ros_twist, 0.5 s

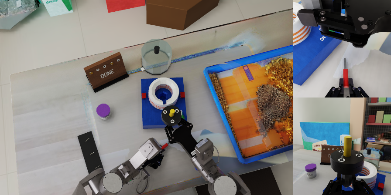R 374 -121 145, 95 31 0, 31 -95 0, 20. L 309 -73 28, 27 -77 -58, -94 -34 0, 10. Camera 160 26 985, 34 -11 -93, -31 -95 0

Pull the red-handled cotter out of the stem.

right_twist: {linear: {x: 0.000, y: 0.000, z: 0.000}, angular: {x: 0.00, y: 0.00, z: 0.00}}
right_gripper: {position: 0.000}
left_twist: {linear: {x: 0.000, y: 0.001, z: -0.025}, angular: {x: 0.00, y: 0.00, z: 0.00}}
left_gripper: {position: 0.024}
